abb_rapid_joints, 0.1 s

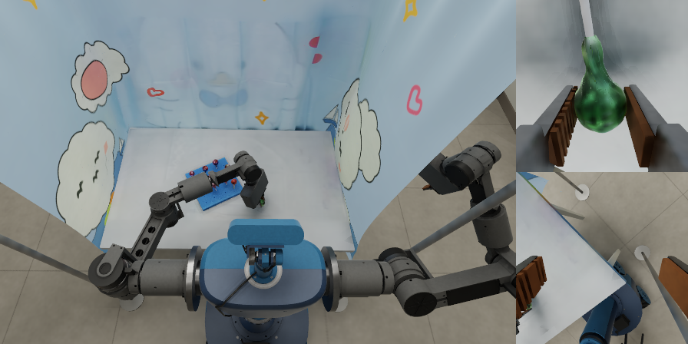R joints 54 19 -100 -70 -121 -100, 300 -494 382, 30 1 -95, -67 -71 -22, 68. L joints 3 107 -45 -101 79 -126, 369 -9 49, -12 -25 -96, 91 -41 -1, 26. Camera -174 26 1229, 50 -2 -86, 0 -100 2
T_ROB_R: MoveAbsJ [54.1,19.2,-100.1,-69.6,-120.9,-99.9], vmax, fine, tool0;
T_ROB_R: g_MoveTo 68.0;
T_ROB_L: MoveAbsJ [2.5,107.1,-44.8,-100.8,79.2,-126.3], vmax, fine, tool0;
T_ROB_L: g_MoveTo 26.5;

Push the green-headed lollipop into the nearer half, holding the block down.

T_ROB_L: MoveAbsJ [-1.9,106.9,-45.5,-104.3,81.1,-127.2], vmax, fine, tool0;
T_ROB_L: g_MoveTo 10.3;
